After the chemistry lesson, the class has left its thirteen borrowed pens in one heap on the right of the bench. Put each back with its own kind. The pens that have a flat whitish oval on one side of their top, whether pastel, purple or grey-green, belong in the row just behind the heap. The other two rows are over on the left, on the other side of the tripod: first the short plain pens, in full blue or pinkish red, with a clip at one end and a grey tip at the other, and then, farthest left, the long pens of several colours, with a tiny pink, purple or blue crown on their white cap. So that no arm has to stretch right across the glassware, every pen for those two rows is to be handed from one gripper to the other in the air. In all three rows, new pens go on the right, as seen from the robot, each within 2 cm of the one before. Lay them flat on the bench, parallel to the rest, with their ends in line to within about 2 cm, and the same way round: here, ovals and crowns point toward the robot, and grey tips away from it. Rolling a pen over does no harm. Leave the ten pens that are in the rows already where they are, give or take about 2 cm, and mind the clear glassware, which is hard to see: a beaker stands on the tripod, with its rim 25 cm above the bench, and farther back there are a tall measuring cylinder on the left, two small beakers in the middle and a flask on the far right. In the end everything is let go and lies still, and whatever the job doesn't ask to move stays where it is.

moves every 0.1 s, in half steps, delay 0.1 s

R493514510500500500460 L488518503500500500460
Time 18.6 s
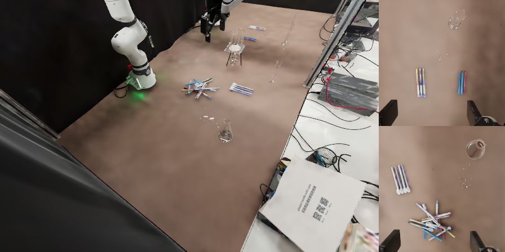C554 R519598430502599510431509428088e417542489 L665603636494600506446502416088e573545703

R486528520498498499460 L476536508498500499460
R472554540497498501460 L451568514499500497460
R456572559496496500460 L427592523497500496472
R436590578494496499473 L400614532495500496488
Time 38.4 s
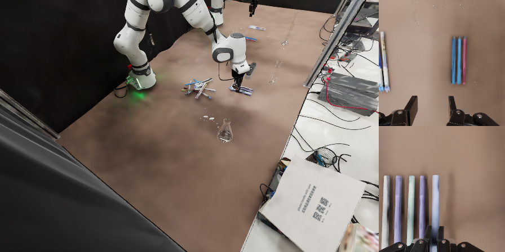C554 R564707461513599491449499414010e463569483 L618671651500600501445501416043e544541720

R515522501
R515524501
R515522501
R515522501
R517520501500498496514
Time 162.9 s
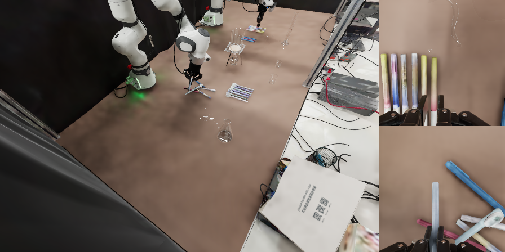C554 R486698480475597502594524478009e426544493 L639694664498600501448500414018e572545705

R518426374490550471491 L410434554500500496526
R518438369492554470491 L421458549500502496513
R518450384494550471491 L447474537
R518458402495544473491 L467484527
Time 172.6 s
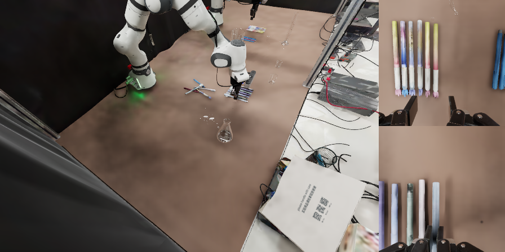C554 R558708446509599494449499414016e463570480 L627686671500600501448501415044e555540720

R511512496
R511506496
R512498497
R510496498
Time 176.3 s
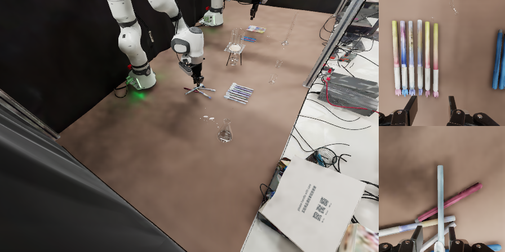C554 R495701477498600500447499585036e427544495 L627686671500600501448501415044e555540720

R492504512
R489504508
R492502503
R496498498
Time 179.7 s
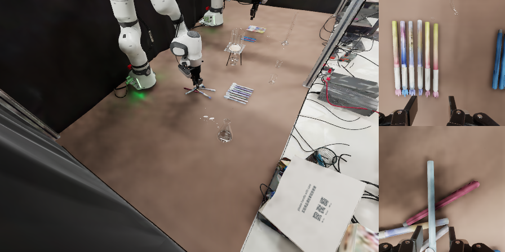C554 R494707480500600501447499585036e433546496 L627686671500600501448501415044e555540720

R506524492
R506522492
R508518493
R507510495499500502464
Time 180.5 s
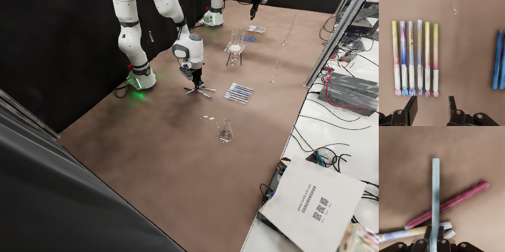C554 R495711478499600501446499584009e437548496 L627686671500600501448501415044e555540720

R497494501500500500491
R497494501500500500491
R497494501
R497494501
R496494503
R496494503
R497482501
R497468501
R496448503
R496432505
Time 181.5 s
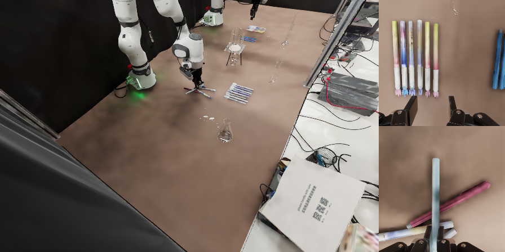C554 R496709477499600500445499583009e434547496 L627686671500600501448501415044e555540720

R508408497500500500491
R519392489501498498491
R542382467501494498491
R564380449501490498491
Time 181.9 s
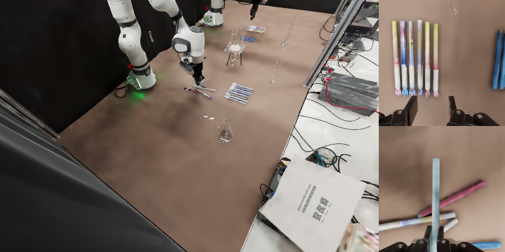C554 R498696476499600501443499582009e424543494 L627686671500600501448501415044e555540720

R580384430500486500491
R588392418499482502491
R591400413496480503491
R592404415496480503491
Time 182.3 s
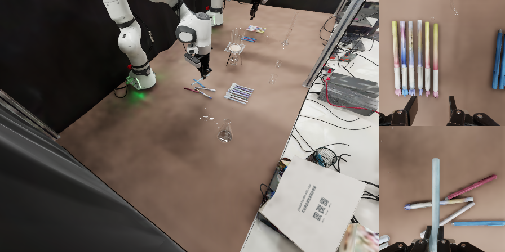C554 R510678466501600501438499578009e417542493 L627686671500600501448501415044e555540720

R585418425498482504490
R578432433498484504491
R565458447497488505491
R554478461499490506491
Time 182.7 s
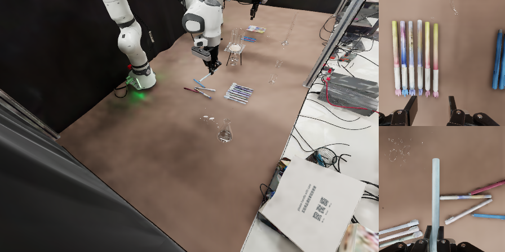C554 R520663456502600500432501573009e418542492 L627686671500600501448501415044e555540720

R540500477500494504491
R528510487502496505490
R520516494
R514516498
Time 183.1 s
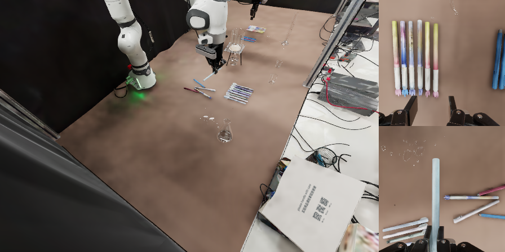C554 R523661454501600499430501572009e421543492 L627686671500600501448501415044e555540720

R514514498
R514512498
R514512498
R512508499
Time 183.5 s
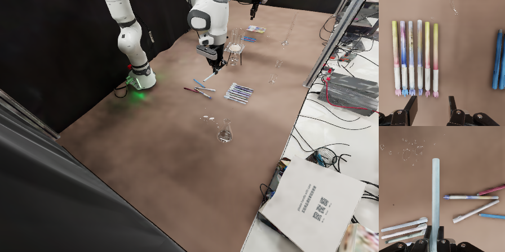C554 R524662453500600501430500571009e423543492 L627686671500600501448501415044e555540720

R507506499
hold
hold
R498496504
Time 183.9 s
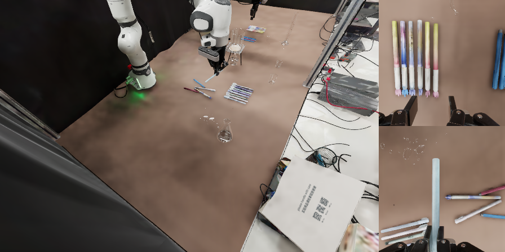C554 R525664453499600500430499571009e425544492 L627686671500600501448501415044e555540720

R496496505
R496496505
R496496503
R496496503
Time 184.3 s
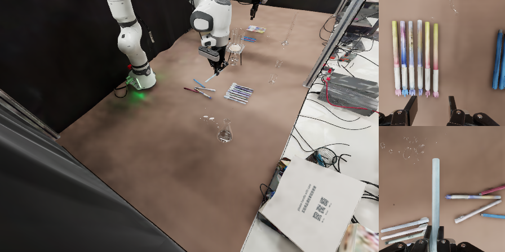C554 R526663453499600501430499571009e425544492 L627686671500600501448501415044e555540720

R496496503
R496496503
R496496503
R496496503
R496496503
R495498502
R495500502
R495502502
R495502502
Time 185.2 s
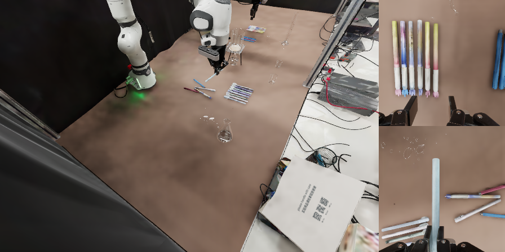C554 R525663453499600501430499571009e425544492 L627686671500600501448501415044e555540720

R496502503
R497502501
hold
hold
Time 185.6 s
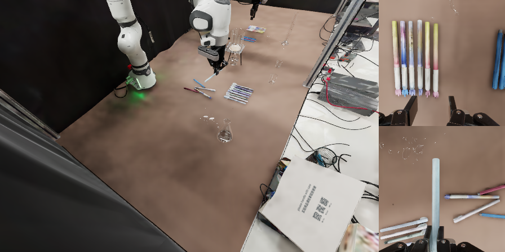C554 R525663454499600501430498571009e424544492 L627686671500600501448501415044e555540720

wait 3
R509508495498488499491
R514516493498474499491
R528530489499450497491
R539546483498430499491
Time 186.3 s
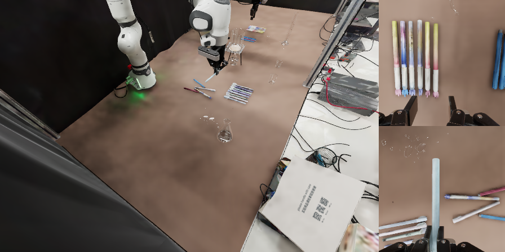C554 R525663454500600501423499563009e425544492 L627686671500600501448501415044e555540720

R551564478498414499490
R561576474497404501491
R570582469497398501491
R575580467495396502490
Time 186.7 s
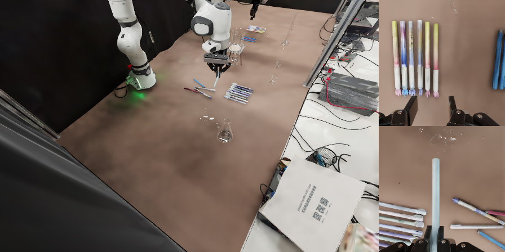C554 R530670452501600501402501521009e431546491 L627686671500600501448501415044e555540720

R581580465495394502491
R580580467495394502491
R579580469497394501491
R579580469497396501491
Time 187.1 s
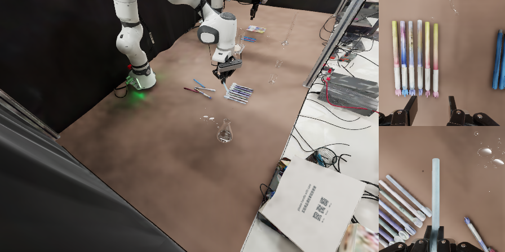C554 R538679449501600499406501467009e441551489 L627686671500600501448501415044e555540720

R576588470497400501491
R574596471497404501491
R565610476497418501491
R560624477497430501491
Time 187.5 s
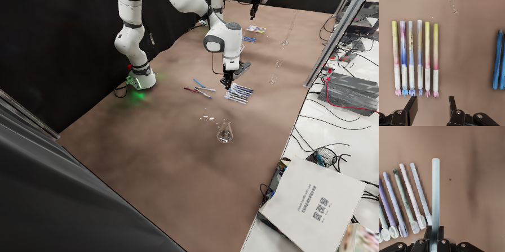C554 R545690447502600499433501426009e451557485 L627686671500600501448501415044e555540720

R546614482497454501491
R536602486499474502491
R528570489499486502491
R525542490499492502490
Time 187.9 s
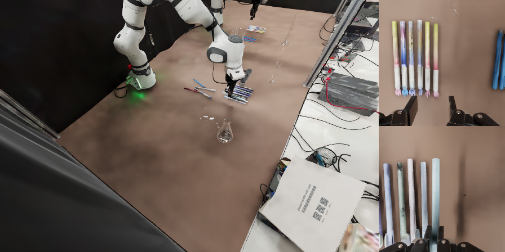C554 R548703446502600499447500415009e458564482 L627686671500600501448501415044e555540720

R522524491
R520518492
R517518493
R514520493
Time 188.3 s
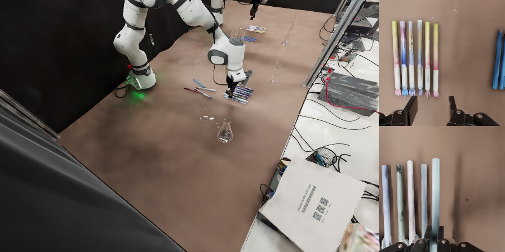C554 R549703445503600499448500415009e459566482 L627686671500600501448501415044e555540720

R512520494
R509518495
R505512498
R501504498
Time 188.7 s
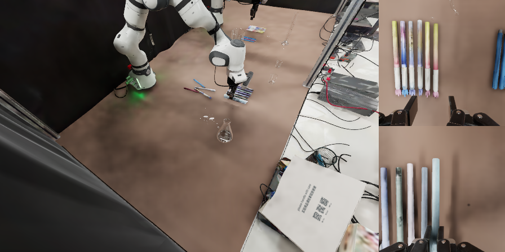C554 R551706445502600499449500414009e461568481 L627686671500600501448501415044e555540720

hold
R496494500
R495494502
R495494502
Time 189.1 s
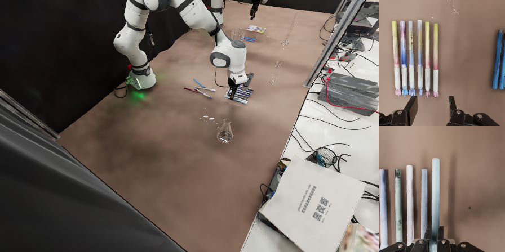C554 R551707444502600499449500414009e462568481 L627686671500600501448501415044e555540720

R495494502
R495494502
R496494500
R496494500
R496494500
R496494500
R495496502
R495498502
R495500502
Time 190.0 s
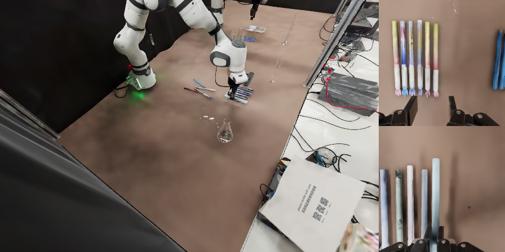C554 R552706444502600499449500414009e461568481 L627686671500600501448501415044e555540720

R495502502
R495502502
R496502500
hold
hold
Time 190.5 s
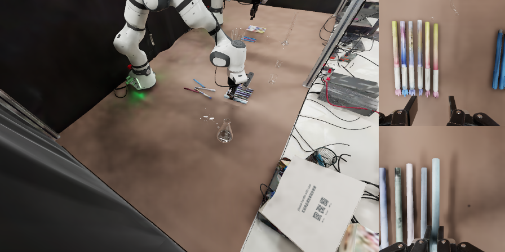C554 R551706445501600499449500414009e461568481 L627686671500600501448501415044e555540720

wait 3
R504506497
R504512497
R504518495
R504522495
R506524496
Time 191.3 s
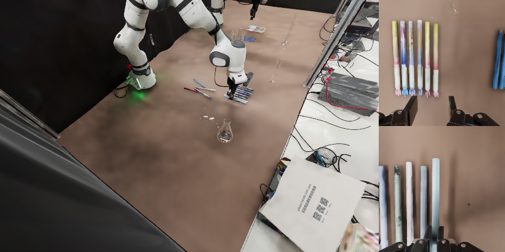C554 R550706445501600499449500414009e461568481 L627686671500600501448501415044e555540720

R509526495
R509526495
R512526494
R512526494
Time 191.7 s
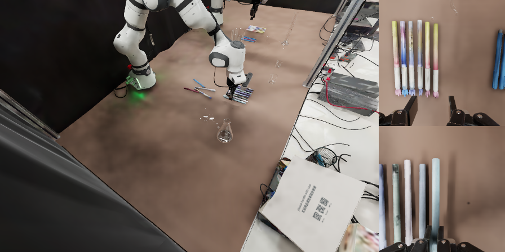C554 R550707445501600499449500414009e461568481 L627686671500600501448501415044e555540720

R512524494
R513522495
R513520495
R513520495498500499514
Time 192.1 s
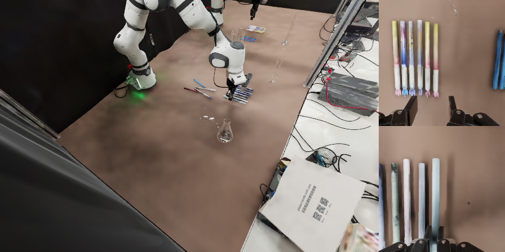C554 R549708445501600499449500414009e462568481 L627686671500600501448501415044e555540720

R513520495498500499508
R513518495498500499508
R513514495
R512506497
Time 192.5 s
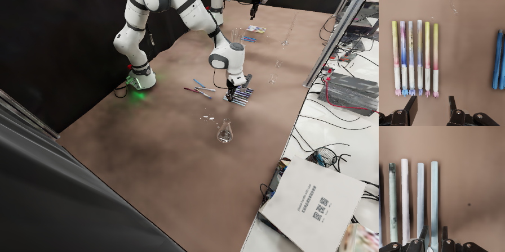C554 R550710445501600498449499414017e463569481 L627686671500600501448501415044e555540720

R511500496
R507498499
R502496501
hold
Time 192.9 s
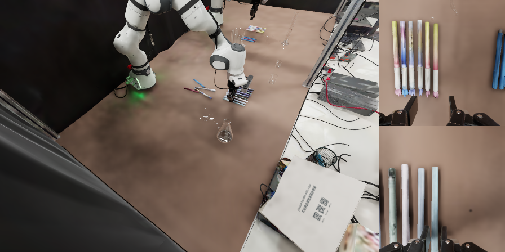C554 R552710444502600498449499414017e463570480 L627686671500600501448501415044e555540720

R496498503
R496500503
R496500503
R496482503
R495464502
R492428503502494501500
R487396505500488500500
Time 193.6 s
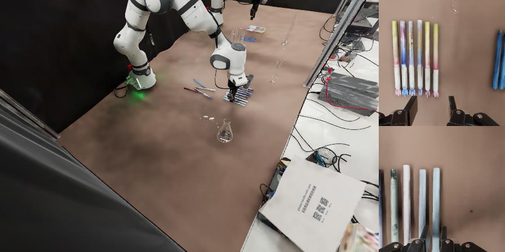C554 R552709444502600498450499413017e462569481 L627686671500600501448501415044e555540720

R467392513500458500500
R450400521499430502500
R430432531501410503500
R417460535501402503500
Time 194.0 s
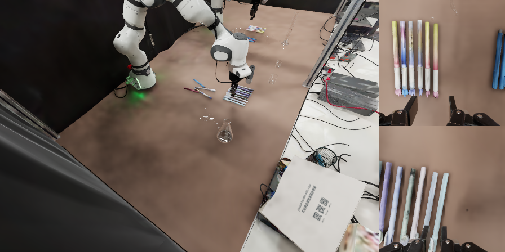C554 R551695445502600497475498403017e456563482 L627686671500600501448501415044e555540720

R412480536501398503519
R413490534502398501519
R418494532501398498519
R423494532501398498507
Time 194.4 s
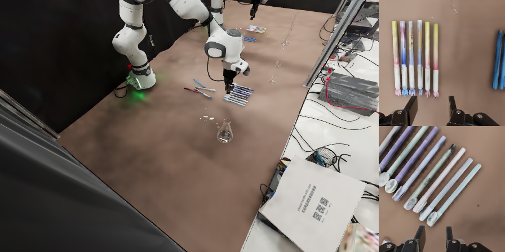C554 R541695450500600499527499404036e450558481 L627686671500600501448501415044e555540720

R424492530499396497500
R424490530499396497500
R424490530499396497500
R424490530499396497500
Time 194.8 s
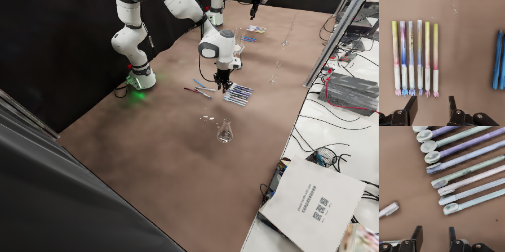C554 R532696454499600500573500431036e445555480 L627686671500600501448501415044e555540720

R424490530499396497500
R424490530499396497500
R422490529499398497500
R423490527498398495500
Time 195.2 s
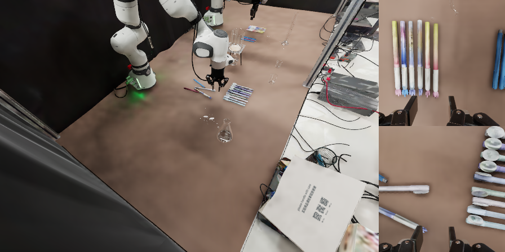C554 R524697458499600501598502478036e440552481 L627686671500600501448501415044e555540720

R423492527498398495500
R422492525498398495500
R424498524497400496500
R425502522497404496500
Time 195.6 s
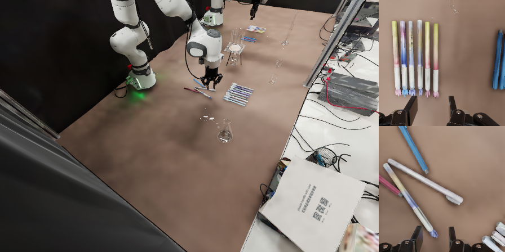C554 R516698463499600502595501530036e436550482 L627686671500600501448501415044e555540720

R433520519497414496500
R437536516497422496500
R451542510497446496500
R465546508498468495500
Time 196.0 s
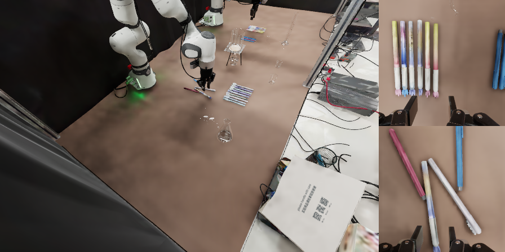C554 R508702465498600500576501565036e435549482 L627686671500600501448501415044e555540720

R480534504500484496500
R488524501502492496500
R490514497
R494506495
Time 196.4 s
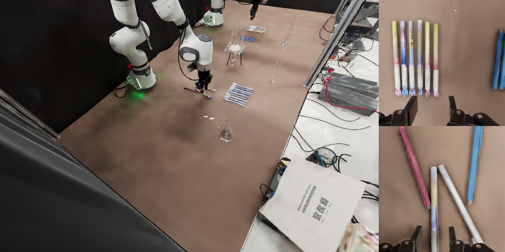C554 R506706466499600501572501569036e436550480 L627686671500600501448501415044e555540720

R495502493
R495502493
R492504494
R490504497
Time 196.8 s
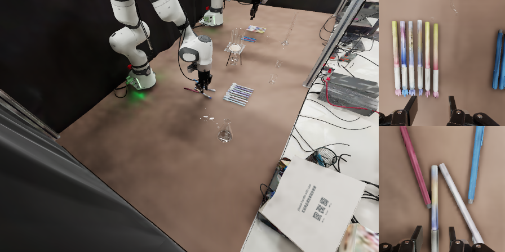C554 R507706465500600500572500570036e436550480 L627686671500600501448501415044e555540720

R493504501
R496502503
hold
hold
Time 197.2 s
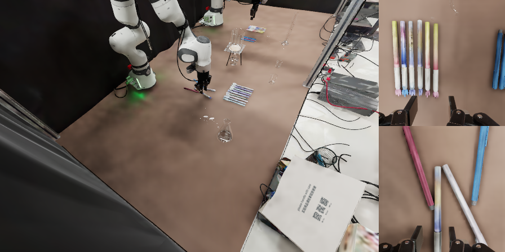C554 R506707465500600501571499570036e436550480 L627686671500600501448501415044e555540720

hold
R502508501
R504518502
R504524502
R502528501
R504524502
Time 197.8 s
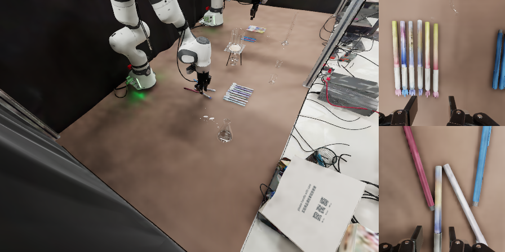C554 R505709465501600501570499571036e437551479 L627686671500600501448501415044e555540720

R505518503
R507512503
R510510503
R510508503
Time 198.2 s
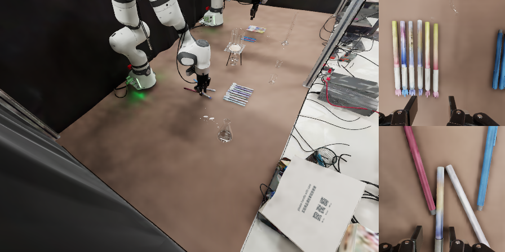C554 R505711465500600501570499572036e439552477 L627686671500600501448501415044e555540720

R510506503
R511506501
R511504501
R511504501
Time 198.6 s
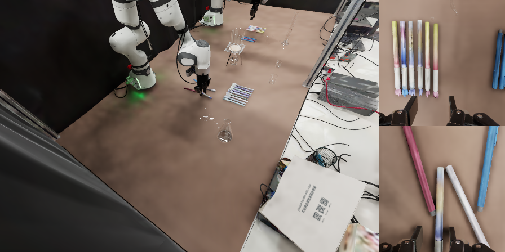C554 R505712465500600501570499571036e440552477 L627686671500600501448501415044e555540720

R511502501
R509502500
R507502499
R501502498499500502464
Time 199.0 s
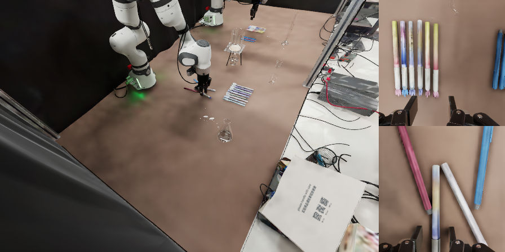C554 R506712466501600501571499570036e440553477 L627686671500600501448501415044e555540720

R498500499499500502464
R497500501499500502464
R497498501499500502479
R497498501500500500490
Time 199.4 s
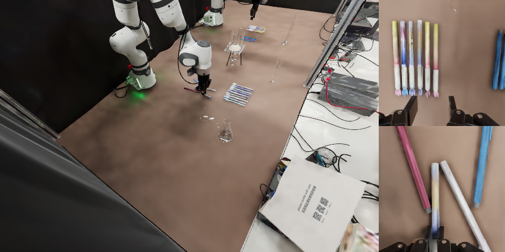C554 R506713465500600500571499570010e441553477 L627686671500600501448501415044e555540720

R496498498500500500490
R496498498500500500490
R496498498
R498498499
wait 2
R498482499
R498468499
R500442500
R502418501
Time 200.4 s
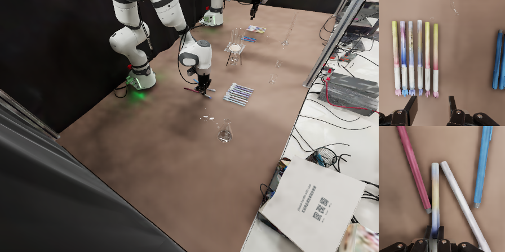C554 R506711465500600500572500570010e439552478 L627686671500600501448501415044e555540720

R521386508500506500490
R536364513498510499490
R563352521499516497490
R584350529499522497490
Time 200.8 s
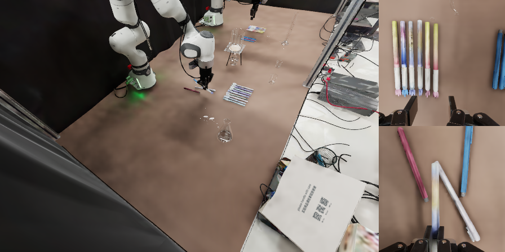C554 R511696466499600500575501566010e433547484 L627686671500600501448501415044e555540720

R597354533501526498490
R607360540503530499490
R602376542505528498490
R596390541505528498490
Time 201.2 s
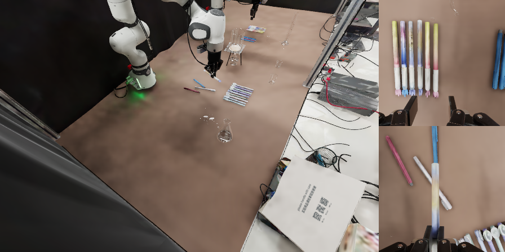C554 R526675469499600498583502556010e428545490 L627686671500600501448501415044e555540720

R574418535505522498490
R556440531507516499490
R534468525507510499490
R522488519507506499490
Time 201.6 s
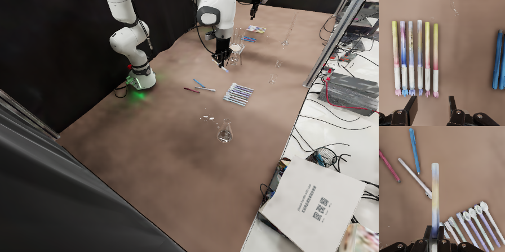C554 R534663472500600497588502548010e428545491 L627686671500600501448501415044e555540720

R516500519507504499490
R513504519507502499490
R513504519507502499490
R513504519507502499490
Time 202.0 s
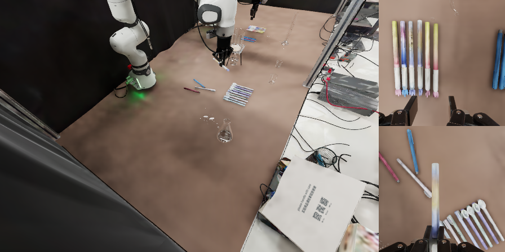C554 R535663472500600497588502547010e428545491 L627686671500600501448501415044e555540720

R512504517507500499490
R510502511
R506502505
hold
